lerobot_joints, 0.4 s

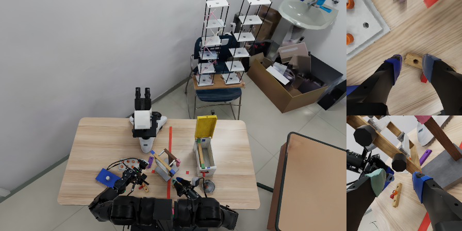R joints 2 36 -66 66 57 33 52, 214 -35 116, 66 75 -2, 52 -48 -70, 35. L joints -12 -45 41 92 -39 1 54, 241 172 52, 23 -15 -96, -54 -84 0, 26. Camera -104 -26 1325, 52 1 -85, 3 -100 1
{"right_j1.pos": 2.4, "right_j2.pos": 36.4, "right_j3.pos": -65.7, "right_j4.pos": 66.0, "right_j5.pos": 56.6, "right_j6.pos": 32.5, "right_j7.pos": 52.0, "right_grip.pos": 35, "left_j1.pos": -12.4, "left_j2.pos": -44.5, "left_j3.pos": 40.6, "left_j4.pos": 92.4, "left_j5.pos": -38.9, "left_j6.pos": 1.5, "left_j7.pos": 54.2, "left_grip.pos": 26}

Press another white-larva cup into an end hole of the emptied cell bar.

{"right_j1.pos": 2.4, "right_j2.pos": 36.4, "right_j3.pos": -65.7, "right_j4.pos": 66.0, "right_j5.pos": 56.7, "right_j6.pos": 32.5, "right_j7.pos": 52.0, "right_grip.pos": 36, "left_j1.pos": -21.8, "left_j2.pos": -36.3, "left_j3.pos": 36.7, "left_j4.pos": 78.8, "left_j5.pos": -41.4, "left_j6.pos": 8.4, "left_j7.pos": 58.2, "left_grip.pos": 27}
